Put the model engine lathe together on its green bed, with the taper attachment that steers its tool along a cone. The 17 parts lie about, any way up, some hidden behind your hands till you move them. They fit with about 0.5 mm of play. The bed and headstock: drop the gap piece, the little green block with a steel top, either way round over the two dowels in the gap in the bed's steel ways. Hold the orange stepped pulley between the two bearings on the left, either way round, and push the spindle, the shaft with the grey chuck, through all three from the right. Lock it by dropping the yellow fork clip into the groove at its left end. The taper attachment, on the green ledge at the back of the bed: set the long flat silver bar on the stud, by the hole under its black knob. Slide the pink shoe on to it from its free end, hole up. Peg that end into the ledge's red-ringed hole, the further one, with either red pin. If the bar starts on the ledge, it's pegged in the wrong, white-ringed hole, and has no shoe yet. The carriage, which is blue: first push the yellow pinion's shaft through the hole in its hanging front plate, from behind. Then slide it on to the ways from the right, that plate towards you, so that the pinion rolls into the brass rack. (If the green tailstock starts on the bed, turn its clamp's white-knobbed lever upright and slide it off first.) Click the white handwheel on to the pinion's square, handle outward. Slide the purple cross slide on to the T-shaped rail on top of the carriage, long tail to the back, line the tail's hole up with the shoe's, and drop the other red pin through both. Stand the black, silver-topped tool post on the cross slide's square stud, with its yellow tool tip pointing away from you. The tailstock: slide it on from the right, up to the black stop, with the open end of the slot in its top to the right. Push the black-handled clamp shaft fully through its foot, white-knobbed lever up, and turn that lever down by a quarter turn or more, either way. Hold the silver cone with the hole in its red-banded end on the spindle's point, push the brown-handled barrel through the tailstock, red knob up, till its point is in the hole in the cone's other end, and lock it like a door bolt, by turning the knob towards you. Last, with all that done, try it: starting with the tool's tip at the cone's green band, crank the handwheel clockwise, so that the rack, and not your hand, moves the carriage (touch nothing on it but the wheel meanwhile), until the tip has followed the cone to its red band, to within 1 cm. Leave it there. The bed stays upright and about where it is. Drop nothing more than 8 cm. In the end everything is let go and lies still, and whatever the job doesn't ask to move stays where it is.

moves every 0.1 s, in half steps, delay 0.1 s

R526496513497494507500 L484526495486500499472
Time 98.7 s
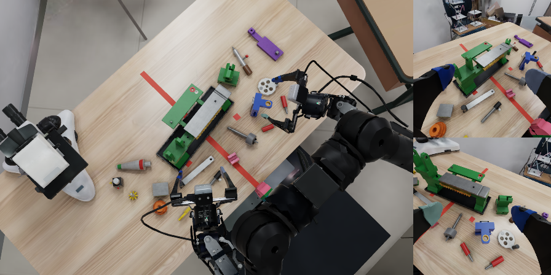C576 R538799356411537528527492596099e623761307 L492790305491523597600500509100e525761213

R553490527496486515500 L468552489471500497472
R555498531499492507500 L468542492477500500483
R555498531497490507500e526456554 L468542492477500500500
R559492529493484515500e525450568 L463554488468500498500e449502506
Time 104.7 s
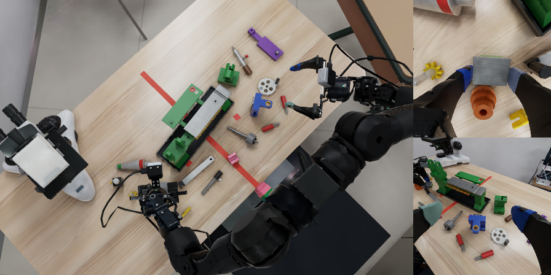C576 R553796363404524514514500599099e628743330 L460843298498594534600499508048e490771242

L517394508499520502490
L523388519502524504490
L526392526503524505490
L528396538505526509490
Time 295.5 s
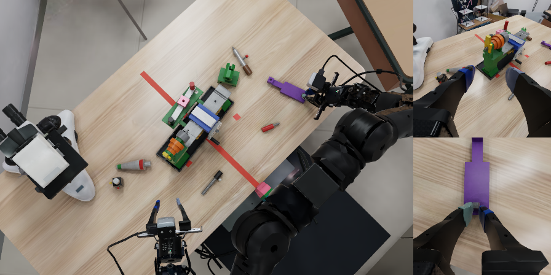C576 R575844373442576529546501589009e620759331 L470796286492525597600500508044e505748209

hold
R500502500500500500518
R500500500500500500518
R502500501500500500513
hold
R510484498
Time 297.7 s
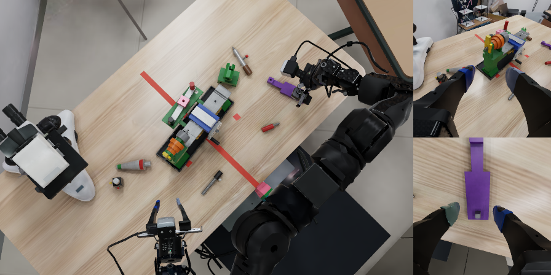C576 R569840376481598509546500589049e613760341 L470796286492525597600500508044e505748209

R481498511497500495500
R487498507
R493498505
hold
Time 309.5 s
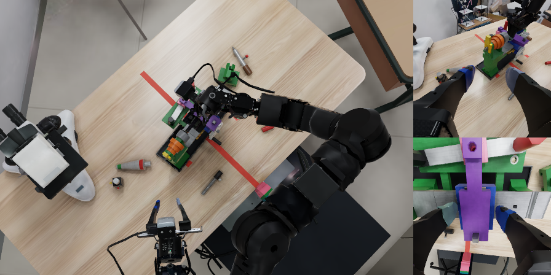C576 R493822351486598511562500579056e553771335 L470796286492525597600500508044e505748209

R507458495
R509448495500498500494
R514448496503494500494
R537458489503484497500e531492535
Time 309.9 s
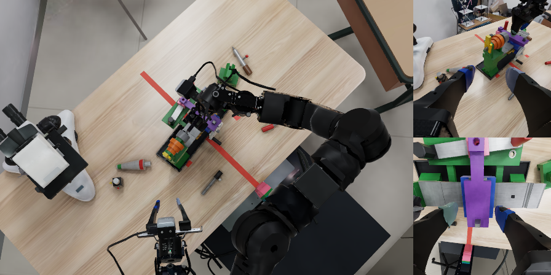C576 R495814349487599509560501580051e556770339 L470796286492525597600500508044e505748209

R558468482501474493500e548476564
R553482489502476491500
R557484497506476489500
R565486486503472490500
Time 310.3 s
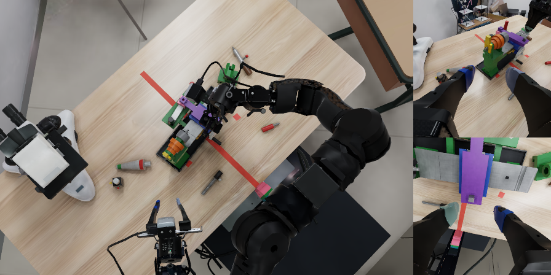C576 R505809345490599506547499588051e563767347 L470796286492525597600500508044e505748209

R556488494503476493500
R559496494502476491500
R567502487500472490500
R558504488500478490500
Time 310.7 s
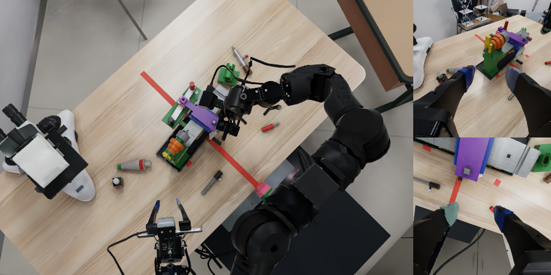C576 R515808343494600506532496595051e569763353 L470796286492525597600500508044e505748209

R560512489500478490500
R568520488499470489500
R560520489498476490500e538484513
R556530491498478490500e535484510
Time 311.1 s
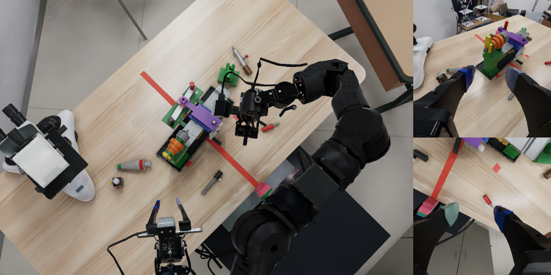C576 R526810341499600505515495599051e577761356 L470796286492525597600500508044e505748209

R559538496499472489500
R554532497499478489500
R549542496499478489500
R546554501499472489500
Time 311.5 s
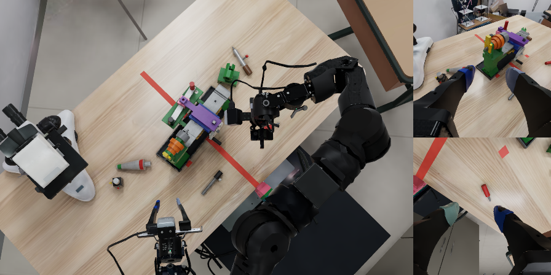C576 R536817340504600505495496600051e584759356 L470796286492525597600500508044e505748209

R543548501499478489500
R532552508499480489500e515522481
R522556510499476489500e509530476
R522556505499480489500
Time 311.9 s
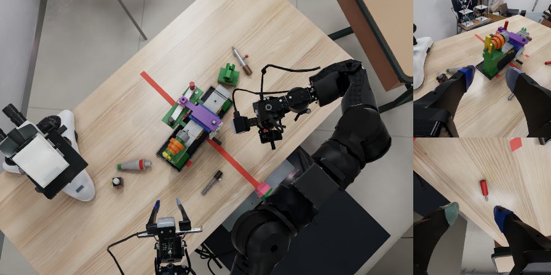C576 R542827342510599506477497597051e587761355 L470796286492525597600500508044e505748209

R511532499498490493500
R503526503498492496500
R498526506498488496500e494522482
R498526506499488494500e493526479
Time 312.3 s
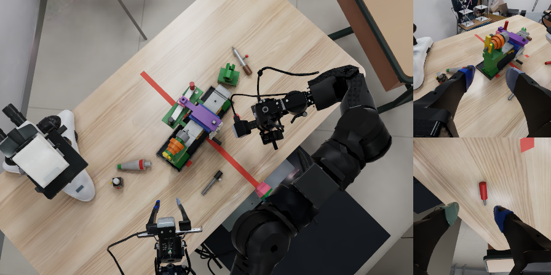C576 R543833343512599506470498595051e586764353 L470796286492525597600500508044e505748209

R499524502498494496500
R499520502498494496500
R499516504501494496500
R496514505503494497500
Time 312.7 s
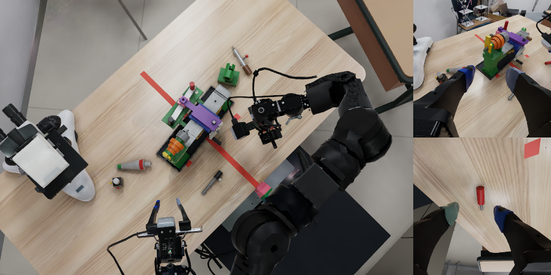C576 R542837344515599505464500593051e585768350 L470796286492525597600500508044e505748209

R495514503500492497500e494514485
R496514505500494497500e497514485
R500510500
R504504498
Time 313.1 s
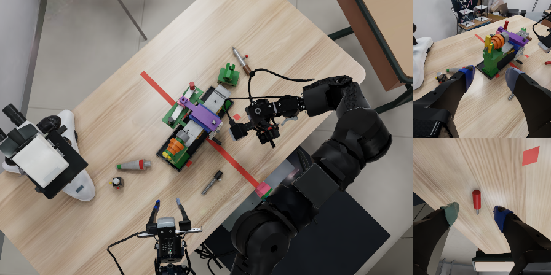C576 R541839345516599506461501592051e583769348 L470796286492525597600500508044e505748209

hold
hold
R507516501500500500484
R513528500500502500484
